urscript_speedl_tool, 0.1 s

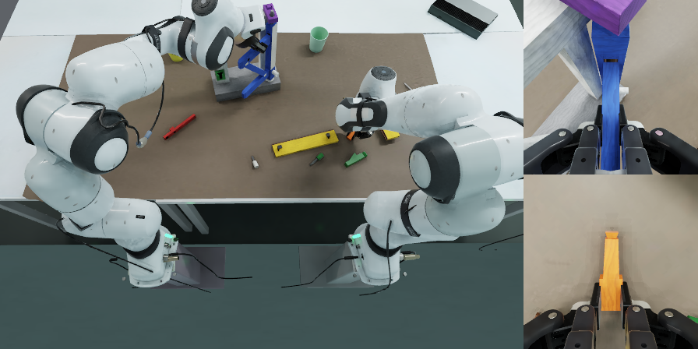R 346 1021 609, 1 100 1, 74 0 -67, 20. L -12 773 805, 36 82 44, 77 1 -63, 17. Camera 1034, 0 92 40, 100 0 0

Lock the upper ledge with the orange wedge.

speedl(in_tool([0.002, -0.003, -0.144, 0.01, -0.06, 0.06]), a=5) # right
rq_move(255) # right
speedl(in_tool([0.000, 0.000, 0.000, 0.00, 0.00, 0.00]), a=5) # left
rq_move(254) # left
